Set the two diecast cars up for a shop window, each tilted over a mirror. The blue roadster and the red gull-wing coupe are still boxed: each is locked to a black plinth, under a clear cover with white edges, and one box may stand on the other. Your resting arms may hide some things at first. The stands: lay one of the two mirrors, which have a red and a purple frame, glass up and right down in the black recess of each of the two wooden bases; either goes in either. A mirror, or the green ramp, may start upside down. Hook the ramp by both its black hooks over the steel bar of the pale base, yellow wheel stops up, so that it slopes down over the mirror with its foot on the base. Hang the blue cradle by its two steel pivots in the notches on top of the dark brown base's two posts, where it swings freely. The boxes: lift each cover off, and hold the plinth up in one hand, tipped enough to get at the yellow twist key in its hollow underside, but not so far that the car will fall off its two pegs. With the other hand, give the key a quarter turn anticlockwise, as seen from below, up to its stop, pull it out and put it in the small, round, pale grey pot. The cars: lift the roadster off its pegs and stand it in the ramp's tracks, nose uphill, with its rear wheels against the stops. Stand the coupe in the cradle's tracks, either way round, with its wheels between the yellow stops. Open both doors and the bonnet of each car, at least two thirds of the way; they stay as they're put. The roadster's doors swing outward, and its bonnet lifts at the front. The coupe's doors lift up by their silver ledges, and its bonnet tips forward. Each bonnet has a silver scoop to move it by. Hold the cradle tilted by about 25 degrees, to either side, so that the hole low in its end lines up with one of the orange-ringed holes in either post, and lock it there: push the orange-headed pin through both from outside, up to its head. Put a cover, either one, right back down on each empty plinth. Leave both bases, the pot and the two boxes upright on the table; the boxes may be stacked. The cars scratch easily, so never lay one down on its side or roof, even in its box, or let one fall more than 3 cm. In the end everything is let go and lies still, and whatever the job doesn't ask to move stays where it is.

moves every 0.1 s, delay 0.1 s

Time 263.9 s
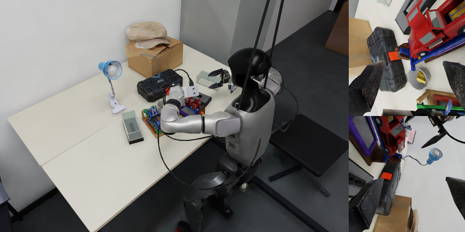C545 R542703515406518472485402485082e615685501 L507709495515571569516567428076e494670414

L505499500499515511506e500502505
L505497502499516511500
L506496502499517512500
L507496501499518513500
L507498500498518513500
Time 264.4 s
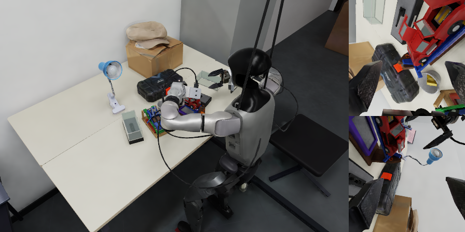C545 R542703515406518472485402485082e615685501 L511708495520576562485565426082e495669417

L506499500498517512500
L505499500498515511500
L502499500498512509500
L503498501498511508500
L504498501498512509500
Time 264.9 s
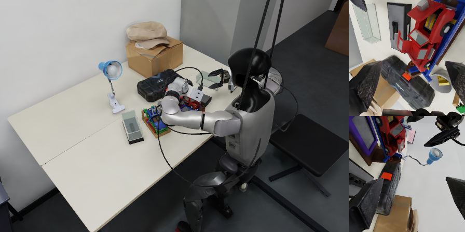C545 R542703515406518472485402485082e615685501 L515708495522581555456558431082e495667421

L503498500499511508500
L500499500500506505500
L497499501
L497498502
L498498502
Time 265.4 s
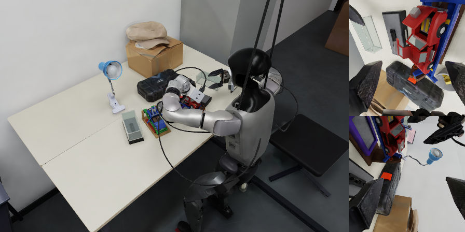C545 R542703515406518472485402485082e615685501 L517708494522583551444553437082e496666423

L498498502
L498498502
L498498502
L498498502
L499498501
hold
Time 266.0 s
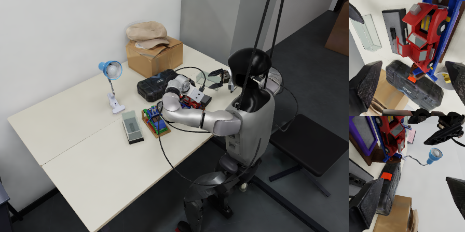C545 R542703515406518472485402485082e615685501 L516708494521583551444553436082e496666424

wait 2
L501505504
L502510508500501499500
L500513509
L498512505
L499510503
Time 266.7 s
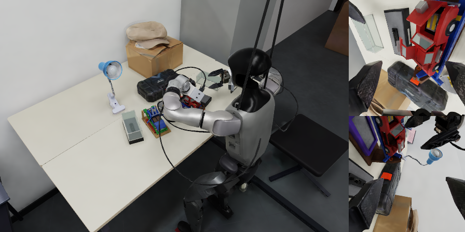C545 R542703515406518472485402485082e615685501 L517710497523583552444554438082e497667426

L501509503
L502509504
L502508504
L502508504
L502507503
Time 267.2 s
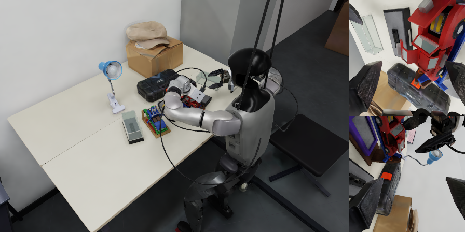C545 R542703515406518472485402485082e615685501 L518712500523583551444554438082e498668428

L501505501
L500504500
L500503499
L500503499
L500503499
L500503499
